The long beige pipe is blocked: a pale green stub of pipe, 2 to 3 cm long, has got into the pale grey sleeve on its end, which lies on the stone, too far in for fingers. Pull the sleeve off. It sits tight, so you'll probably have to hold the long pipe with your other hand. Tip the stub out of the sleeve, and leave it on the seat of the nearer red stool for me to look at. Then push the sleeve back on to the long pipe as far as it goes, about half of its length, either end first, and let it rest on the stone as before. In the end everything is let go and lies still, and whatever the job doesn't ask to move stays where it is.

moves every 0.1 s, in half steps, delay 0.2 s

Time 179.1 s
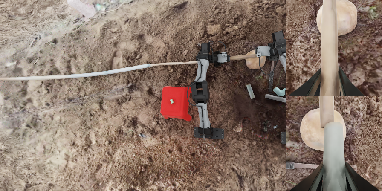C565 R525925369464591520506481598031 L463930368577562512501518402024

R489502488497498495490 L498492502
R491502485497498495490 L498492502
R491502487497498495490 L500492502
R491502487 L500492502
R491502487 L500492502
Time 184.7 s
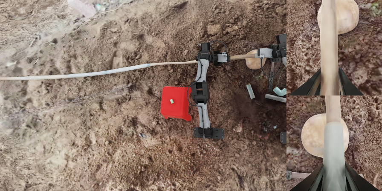C565 R524930368449583521507480598031 L462930368576563513500520402024

R463518499498490529490 L504494497499500494490
R459512500497490527490 L504496497497500495490
R461512500496492523490 L504498497
R463512499498492519490 L504500497
R467512500497494517490 L504502497
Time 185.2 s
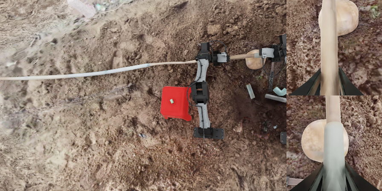C565 R522931369440577520507480598031 L462929368578562513500520402024

R467512500497494515490
R469512500497494515490
R469512500498494513490
R473510499498494511490
R480508500499496506490
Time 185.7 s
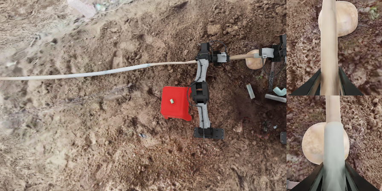C565 R520932369436575519506481598031 L462929368578561513500520402024

R484506499
R490504500
R494502499
hold
hold
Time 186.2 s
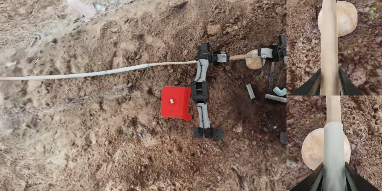C565 R518933369433572518505481598031 L462929368578561512500520402024

R488500500500500500490 L504500499
R478500500500498502490 L508500498500500498490
R461496498503496504490 L514496497499502496490
R453492497505496505490 L518494496
R439484492508492511490 L531486492500506492490
R434482485507490515490 L542484485500508488490
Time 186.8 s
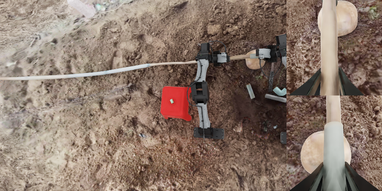C565 R512933370433572518504479598031 L463929368578561512500520402024

R434476477508488519490 L553478481499512486490
R418464468511482522490 L568472472496516480490
R407456462507478523490 L579464468495518476490
R398450457503474524490 L589458464496522472490
R393448456497472525490 L592456461496522470490
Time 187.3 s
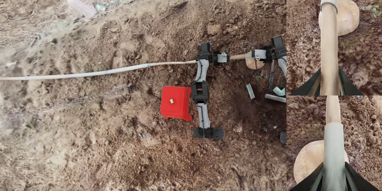C565 R508934371431569521504474597031 L463930369578562514500521402024

R391446455489472527490 L596454460496522470490
R392446459485472527490 L596454462496522470490
R392448459484474532490 L594454463496522470490
R390448461484474534490 L594454463496522470490
R390448461482474534490 L594454463496522470490
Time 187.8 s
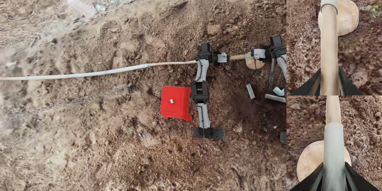C565 R508934370433572516504482598031 L463930368578561513500521402024

R390446461480476535490 L594454463496522470490
R390444461481478536490 L594454463496522470490
R390440461499478537490 L594454463496522470490
R390436459516476538490 L594454463496522470490
R391438455524476536490 L596454462496522470490
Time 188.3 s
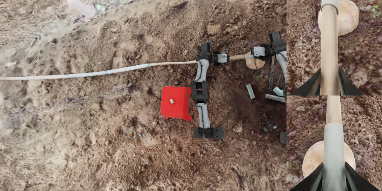C565 R508934370433574509504492600031 L462930368578562514501521402024

R396434451526476529490 L602452457496524468490
R398434449526474527490 L602452457494524469490
R398434449526472525490 L602452457494524469490
R425452460511480516490 L577462468495518476490
R452468473500488508490 L551472480496512482490
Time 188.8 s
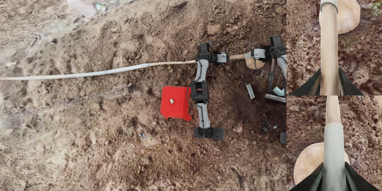C565 R507934371430569521505475597031 L462930369577562514501522402024

R482494489490496502490 L529488490498506490490
R512516508487504495490 L504504501500500498490
R509520513491502498490 L507508503
R506524511 L509514502
R505524505 L510514498
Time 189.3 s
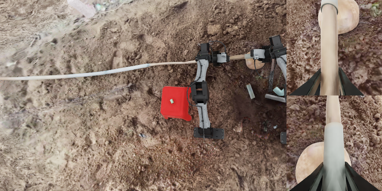C565 R507935371432571518504480598031 L462930369577562514501522402024

R505524503 L509512494495502497490
R506524501 L509512494493502497490
R506524501 L509514494493502497490
R506524501 L509512494493502497490
R506524501 L509512494493502497490
R506520501 L509510496495502497490
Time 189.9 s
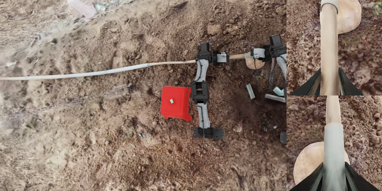C565 R507935371431571517504480598031 L462931369577562515501522403024

R507514503 L510502498
R507508503 L510496500
R505504503 L508494500
R505504503 L508494500
R505504503 L508494500
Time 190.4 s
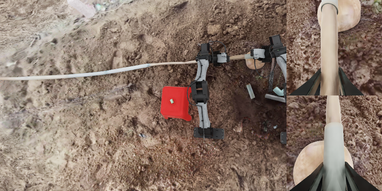C565 R507937371431571516504482598031 L462933369577563514501521402024

R505504503 L508494500
R505504503 L508494500
R504504501 L508494498
R504504501 L508494498
R504504501 L508494498
R504504501 L508494498
R504504501 L508494498
R495490495505500503490 L515484495497502495490
R485474487512496508490 L522474489492504491490
R456456472519488514490 L547458478489510484490
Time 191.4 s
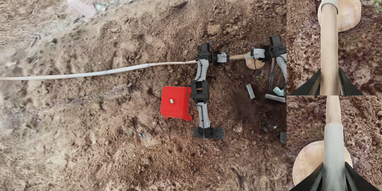C565 R507937371431570517504480598031 L462933370577563514501521402024

R427434464524480520490 L572440473487516476490
R412430460527474521490 L586438470493518473490
R396434451527470523490 L599442466496522468490
R393442446525468522490 L598450460496522468490
R393444444522466520490 L600450458495522466490
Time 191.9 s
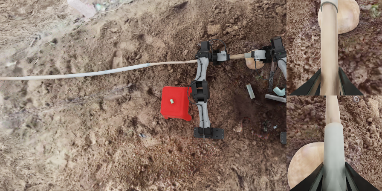C565 R507934372429565528505466594031 L462930370576564511501515401024

R393446444508466521490 L600452458495522466490
R393446444498466521490 L600452458495522466490
R393444444490468520490 L598452458495522466490
R392444448488468521490 L598452460497522466490
R389444455487468525490 L595452465500520467490
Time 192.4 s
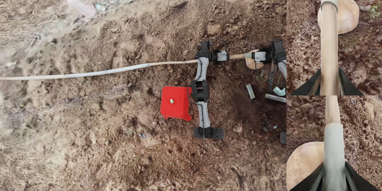C565 R508934371430565529505464593031 L462930369577563509501513401024

R389446457485468526490 L593454465500520469490
R389446457485470527490 L593454463498520470490
R389444457486470529490 L593454463498520470490
R389442457484472530490 L593454463500520469490
R389442457480472531490 L593454463500520469490
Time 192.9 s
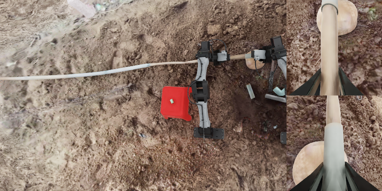C565 R508934371431569521504475597031 L462930369577563509501513401024

R391440457496472531490 L593454463498520470490
R393440456515472532490 L589456464500522471490
R392440452523472532490 L587458464502522471490
R393440446526470527490 L588456462500522469490
R420456459518476517490 L564466471498516478490
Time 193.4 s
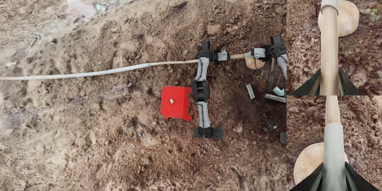C565 R507934372430568521506477597031 L463930369577563510501514401024

R447474470505484507490 L539476480497508486490
R478496484496494499490 L516494491498502492490
R508518498490502490490 L494512499498498500490
R506522501492500491490 L495516497
R503526504495500495490 L496522499
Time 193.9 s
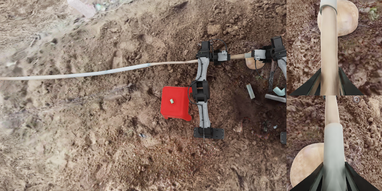C565 R507934371430568522505473596031 L463930369577563509500514401024

R500520502495502495490 L494516499
R500512502 L494508499
R500504502 L494502499
R500504502 L494500499
R500504502 L494500499
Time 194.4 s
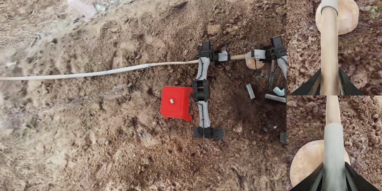C565 R508937371430569521504475597031 L464932369577563508500513401024

R500504502 L494500499
L494500499
L493500497
L495500497
L495502497
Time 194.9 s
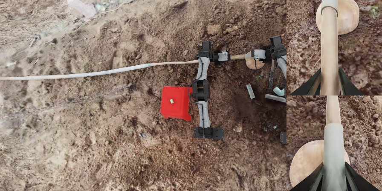C565 R508937372431569521504475597031 L464932369577563509501513401024

L495500497
L495498497
L496498499
L496496499
R498496502 L496496501
R498496502 L496496501
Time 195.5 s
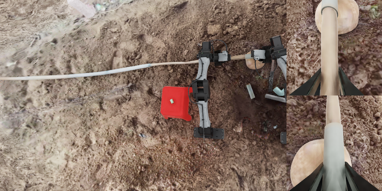C565 R508937371431570520504476597031 L464933369577563508501512401024

R498496502 L496494501
R499496504 L496494501
R499502504 L494498501
R499506506 L495502503
R499508506 L495504503
R499510506 L495504503
R501510506502502502520 L496504503502500500527
R501510506500502502520 L496504503502500500527
R502506502500502502517 L494508501500500502521
R500500500500500500500 L500500500500500500500
R500500500 L500500500500500500500
L494510501499498506500
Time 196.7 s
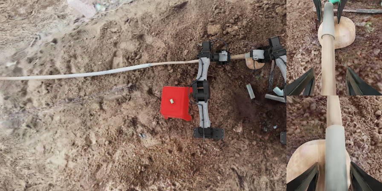C565 R507939372433571521505476597049 L468926368587549506498516401049

L485524505499496516500
R508500500 L475538509498494523500
R508500500 L471548510497492527500
R508500500 L469552510498492529500
R508500500 L467554511496490531500
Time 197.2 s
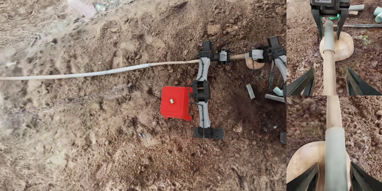C565 R506939372433571521505476597050 L471920367592540504497517402049

R508500500 L469554510496492531500
R508500500 L469552510496492529500
R506500499 L472548512497492527500
L474542511499492525500
L479538508498494521500
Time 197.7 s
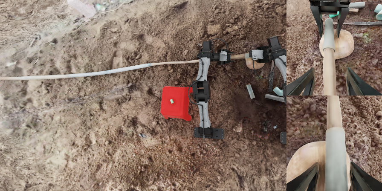C565 R506939372433571521504476597050 L470922367590544505497517402049

L483532506497496517500
L488524502498496511500
L493518504499498506500
L498514498
L500510498
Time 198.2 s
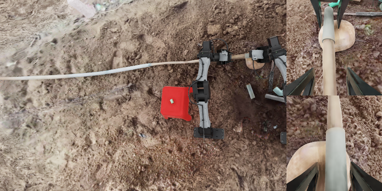C565 R506939372433571521504475597050 L468925368586551507498517401049

L500508498
L502508498
L502508498
L502506498
L502506498
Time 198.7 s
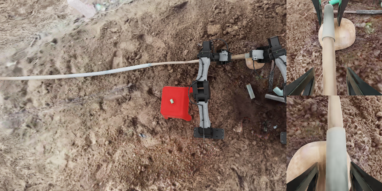C565 R506939372432571520504476597050 L468926368585552507498517401049

hold
hold
hold
hold
hold
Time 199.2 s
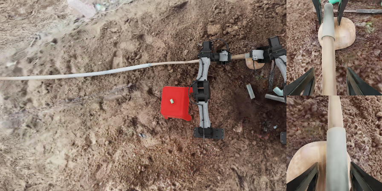C565 R506939372432570520504476597050 L468927368585552506498516401049

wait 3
R506490499 L491486498
R510480498 L480474494
R530460496500500502500 L463452487503496504500
R548442494499500506500 L446428486508494509500
R561428500502500508500 L431402473511490516500
R566412505508498511500 L424374468521488524500
R547400513515496515500 L427374464522486530500
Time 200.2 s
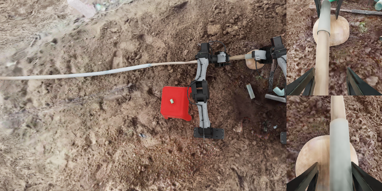C565 R513941368433573514505485599050 L462925363584554505500508400049

R529390521522492518500 L433390460519484533500
R509386525524492518500 L443422462513484532500
R500388529526492517500 L448442464508484531500
R490396531528494517500 L458454474505486525500
R484402532527494515500 L463458479504486522500
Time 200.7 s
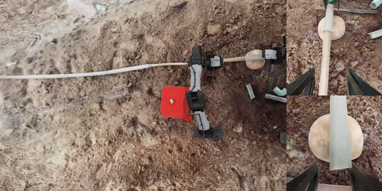C565 R524940365433573510506492599050 L453908355575564516506517402049

R481406528526496515500 L471464489505490515500
R484406530523496514500 L478468492506492511500
R483406528523496514500 L481470496506494509500
R484406530525498513500 L483468495506496509500
R485418526521498512500 L483466497507496507500
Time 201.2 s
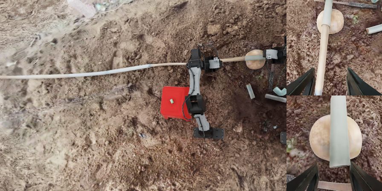C565 R524938365431572510505490599050 L451906353570569517509516402049

R489436518516498509500 L484464499509496506500
R494464509507500505500 L488468500509496506500
R498494500 L494478499507498505500
R500506498 L498494498
R500508498
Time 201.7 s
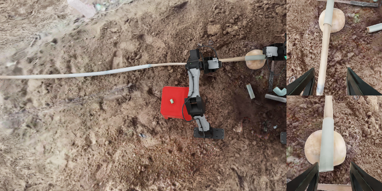C565 R522927369427567517504480598050 L449902353568570522510520403049

R500508498 L500506500
R500508498 L502504500
R500508498 L502504500
R500508498
R502508498
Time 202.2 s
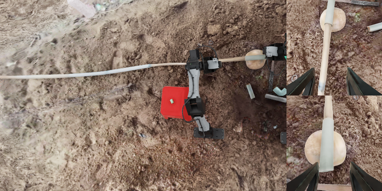C565 R522927369427567517505481598050 L448902353567571522510521403049

R502506500
R502506500
R500506500
R500506500
R502506500
R502506500
R500506500
R500504500
